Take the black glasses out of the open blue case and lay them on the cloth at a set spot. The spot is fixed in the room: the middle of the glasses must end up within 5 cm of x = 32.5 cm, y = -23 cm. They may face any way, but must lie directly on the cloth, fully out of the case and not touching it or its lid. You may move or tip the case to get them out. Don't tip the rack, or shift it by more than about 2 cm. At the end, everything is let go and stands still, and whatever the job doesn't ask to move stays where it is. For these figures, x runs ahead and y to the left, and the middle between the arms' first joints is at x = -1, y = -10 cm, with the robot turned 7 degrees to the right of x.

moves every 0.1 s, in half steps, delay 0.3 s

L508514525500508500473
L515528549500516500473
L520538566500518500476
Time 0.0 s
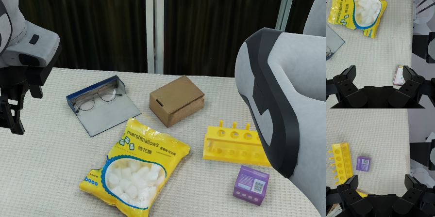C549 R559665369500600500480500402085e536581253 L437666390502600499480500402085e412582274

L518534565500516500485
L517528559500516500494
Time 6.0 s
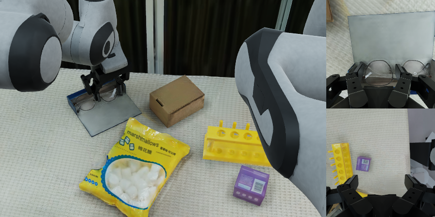C549 R559665369500600500480500402085e536581253 L462739471500600500412500452055e436611376

L502498496500500500460
L503496492500500500460
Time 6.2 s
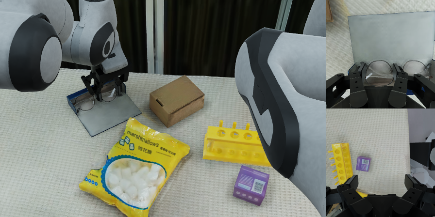C549 R559665369500600500480500402085e536581253 L462739471500600500412500452048e436611376

L507492485
L508488481
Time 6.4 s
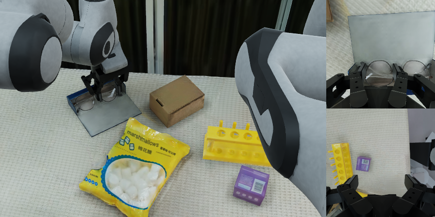C549 R559665369500600500480500402085e536581253 L462739471500600500412500452048e436611376

L508478481
L508472483
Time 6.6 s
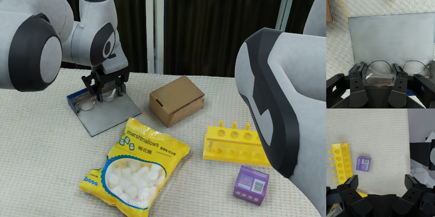C549 R559665369500600500480500402085e536581253 L463739469500600500412500452048e436610375

L506446483
L506426483
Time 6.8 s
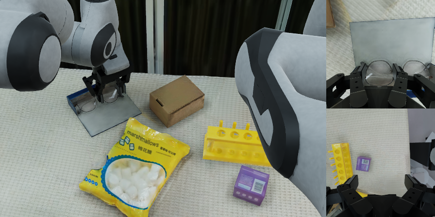C549 R559665369500600500480500402085e536581253 L464737468500600500412500452048e436608374

L512416477
L515422470
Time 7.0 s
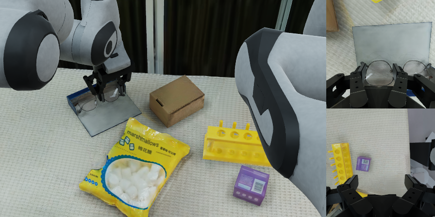C549 R559665369500600500480500402085e536581253 L465733467501600500412500452048e436605371

L521434464
L521434462
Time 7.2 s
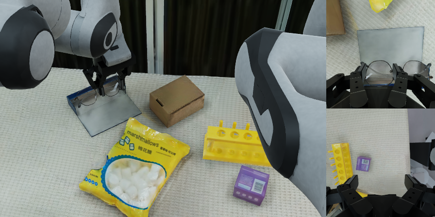C549 R559665369500600500480500402085e536581253 L466723465500600500412500452048e436601367

L512460475
L503488490
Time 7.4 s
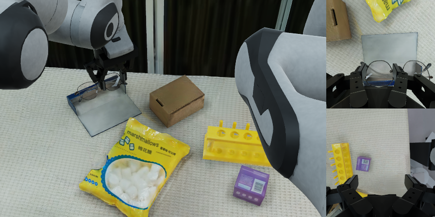C549 R559665369500600500480500402085e536581253 L468718463500600500412500452048e435597364

L496508500
L498504502
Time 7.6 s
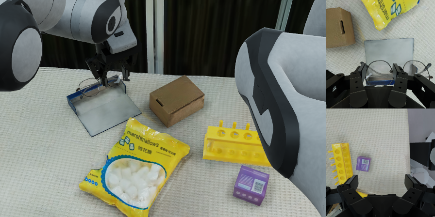C549 R559665369500600500480500402085e536581253 L470711459500600500412500452048e435593360

L500496500
L498496498
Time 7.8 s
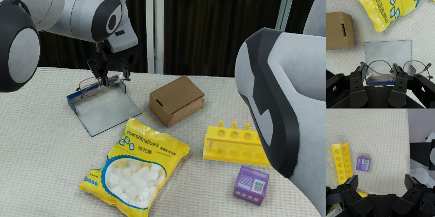C549 R559665369500600500480500402085e536581253 L470712459500600500412500452048e435593359

hold
hold
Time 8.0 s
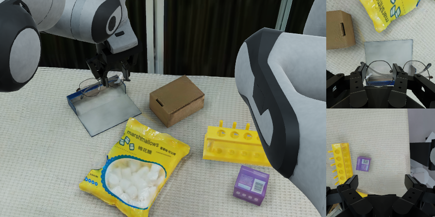C549 R559665369500600500480500402085e536581253 L470712459500600500412500452048e435593360

hold
hold
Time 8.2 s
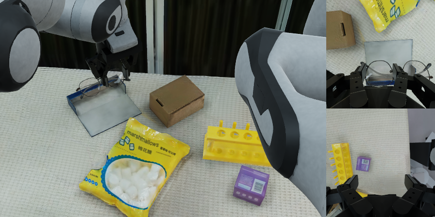C549 R559665369500600500480500402085e536581253 L470712459500600500412500452048e435593360

hold
L518500478
L534500455500496500490
L545500440
L539500444500496500490
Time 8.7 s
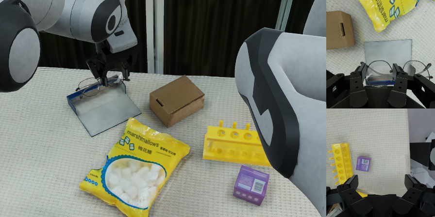C549 R559665369500600500480500402085e536581253 L470712458500600500412500452048e435592358

L534500451
L537500448502496500490
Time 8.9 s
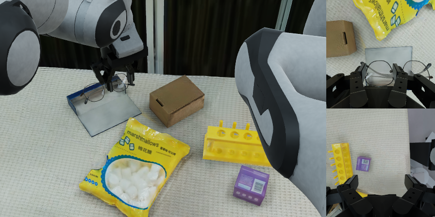C549 R559665369500600500480500402085e536581253 L476711451500600499413500451048e436590356

L541500446502494500490
L537500444
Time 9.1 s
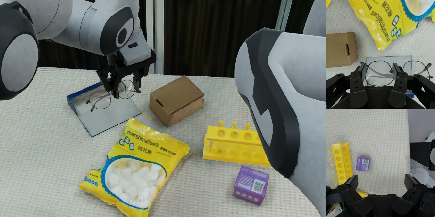C549 R559665369500600500480500402085e536581253 L479712446500600499413499450048e437588353

L535500449500496500490
L537500448
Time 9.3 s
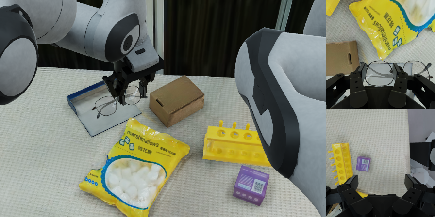C549 R559665369500600500480500402085e536581253 L484711440500600500415500448048e438587350

L539500448502496500490
L539500448
